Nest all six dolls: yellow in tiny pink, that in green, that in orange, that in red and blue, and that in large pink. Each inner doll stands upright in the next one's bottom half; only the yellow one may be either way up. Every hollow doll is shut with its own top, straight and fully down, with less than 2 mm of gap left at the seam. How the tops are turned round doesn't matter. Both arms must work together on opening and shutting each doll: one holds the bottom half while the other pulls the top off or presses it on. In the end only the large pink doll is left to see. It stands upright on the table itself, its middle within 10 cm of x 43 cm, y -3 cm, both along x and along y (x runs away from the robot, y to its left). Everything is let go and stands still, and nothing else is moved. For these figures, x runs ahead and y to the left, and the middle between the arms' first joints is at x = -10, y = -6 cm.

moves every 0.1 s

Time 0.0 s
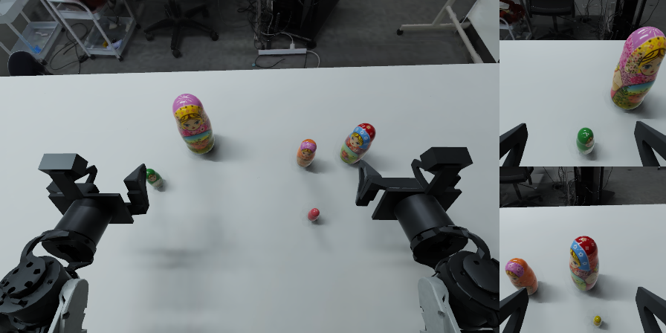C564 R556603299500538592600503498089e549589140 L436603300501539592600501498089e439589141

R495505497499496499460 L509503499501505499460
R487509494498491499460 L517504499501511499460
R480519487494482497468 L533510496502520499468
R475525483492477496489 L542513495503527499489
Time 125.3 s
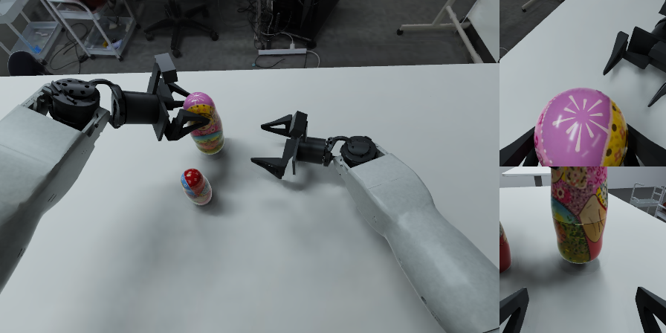C564 R498628326405515527527500596089e575593209 L473607333578553534540499409062e396586212

R483501504 L531503490501508499490
R486501504 L517508495501505499490
R491501503 L506511500501503500490
R497501502 L500508502
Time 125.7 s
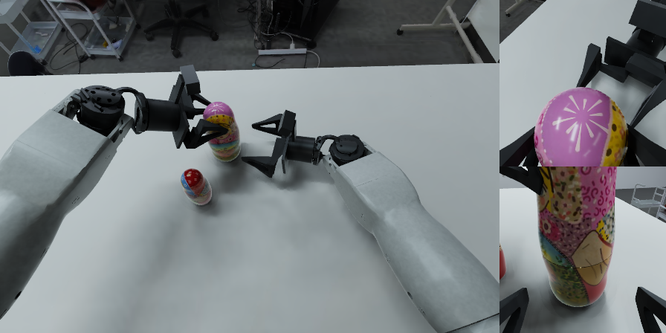C564 R493628327405515526527500596089e572594211 L481611330580552528534499406062e399587213

L500504502
L500502501
hold
L498501500
L498501500
L499502500
hold
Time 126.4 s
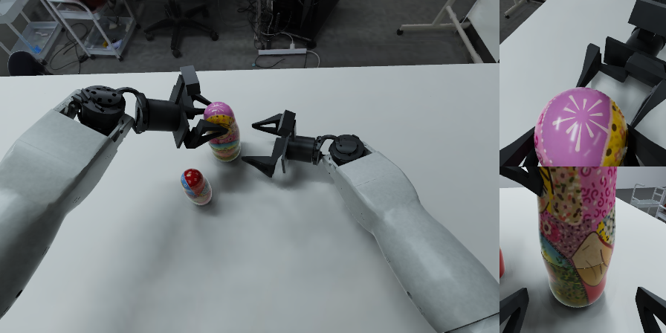C564 R493629327405515527527500596089e572594211 L481611330581552528533499406062e399587213

hold
R489501501
R479502502
R468502503
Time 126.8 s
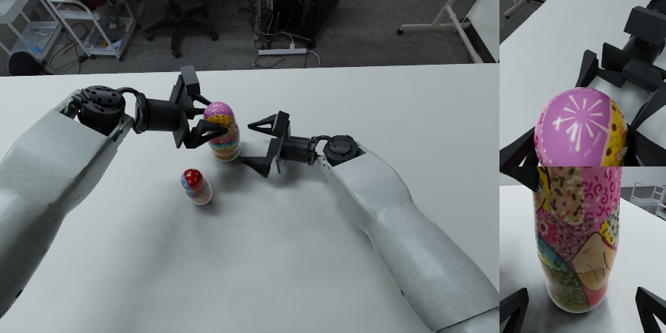C564 R491630328405516527527499596089e570594211 L481611330581552528533499406062e399587213

R464501505
R471500506
R480499506
R488499504500500501460
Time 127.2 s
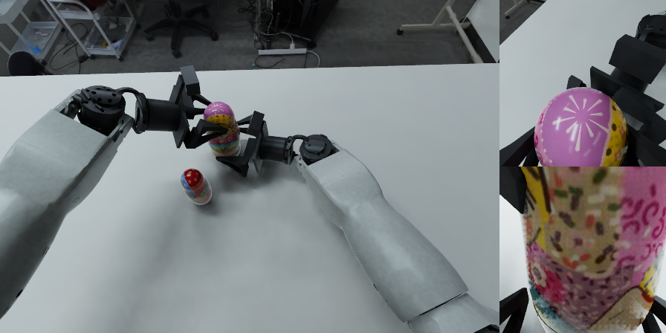C564 R478631330405515527527500596082e563594215 L481611330581552528533499406062e399587213

R493500503500500501460
R496500498500498501460
R498500499500499501460
R499500500500500500460
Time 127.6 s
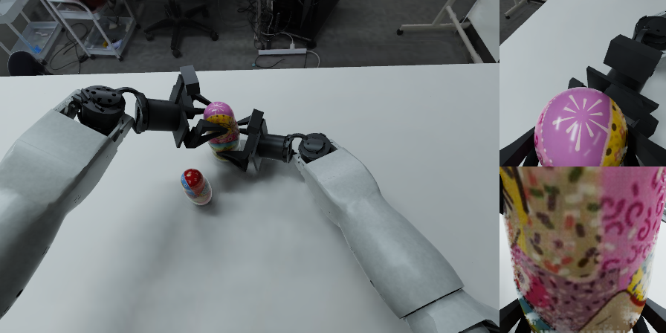C564 R478631330405514527527500596073e562594216 L481611331581552528533499406062e399587213

R499500500500500500460
hold
L500494501500502500490
L499489502501503500490
L500483502502508500490
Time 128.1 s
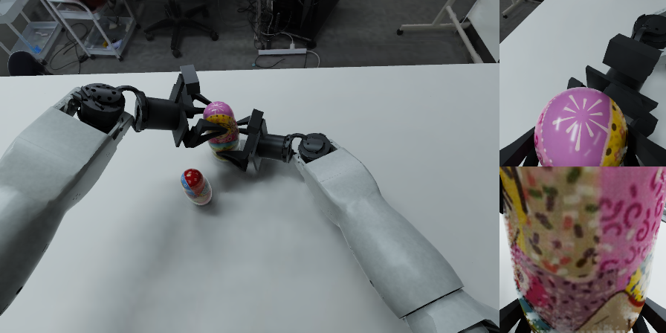C564 R478631330405514527527500596073e562594216 L481611331581553526531499405062e399586215

L501479501502512499490
L501473503502514499490
L502468504502514498490
R503503500 L502463504502509498490
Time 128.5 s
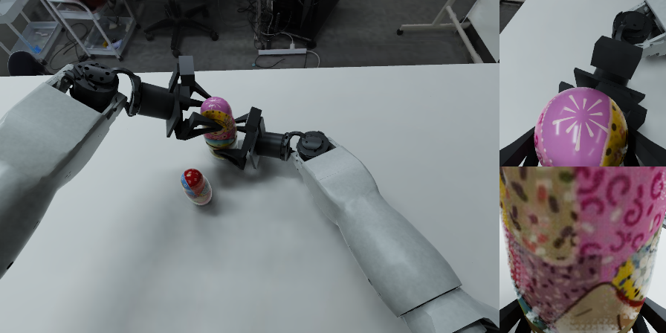C564 R477629331405513527527499596073e561594216 L480605331583554513515501401062e396582222

R503504500 L503461503502503498490
R501500499 L492481505500499498490
R500498499 L480497507499498498490
R500498500 L458513516499495499490
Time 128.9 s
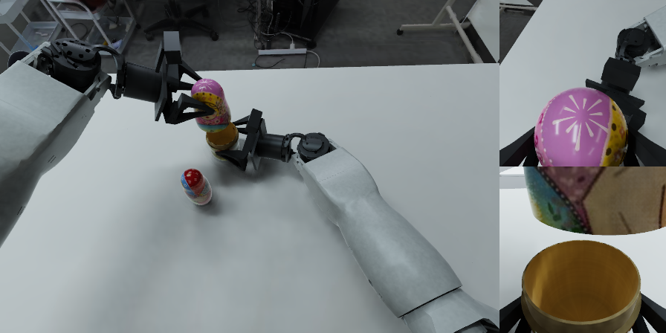C564 R477631331405514527527499596073e561594216 L477599334584553514516502401062e395580224

L444518521499493499490
L448534519498492499490
L460548513498492499490
L482550504498493498490
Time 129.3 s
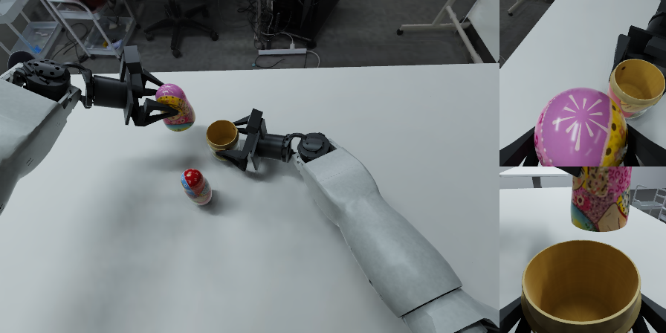C564 R478631331405514527527499596073e561594216 L454611344581554525528502404062e391579223

L500547496497495498490
L509533495498498498490
L507523497
L504511499500500498517
